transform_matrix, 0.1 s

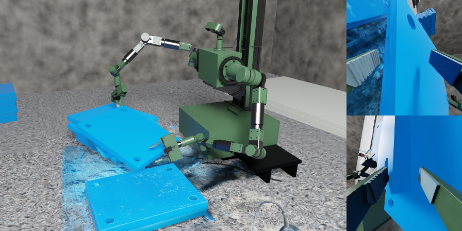R 595 -317 282, 8 74 -66, 43 -63 -65, 53. L 504 207 146, 91 -22 -35, 26 -34 90, 86. Camera 938 1742 965, -32 -88 -34, -94 34 0
right matrix: 0.898 0.432 0.080 0.595 0.234 -0.626 0.744 -0.317 0.372 -0.650 -0.663 0.282; gripper: 0.053
left matrix: 0.320 0.259 0.911 0.504 0.914 -0.339 -0.224 0.207 0.251 0.904 -0.345 0.146; gripper: 0.086

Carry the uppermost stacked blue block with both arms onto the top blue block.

right matrix: 0.892 0.444 0.081 0.595 0.248 -0.633 0.734 -0.319 0.377 -0.635 -0.674 0.278; gripper: 0.048
left matrix: 0.325 0.265 0.908 0.505 0.914 -0.336 -0.229 0.202 0.244 0.904 -0.351 0.140
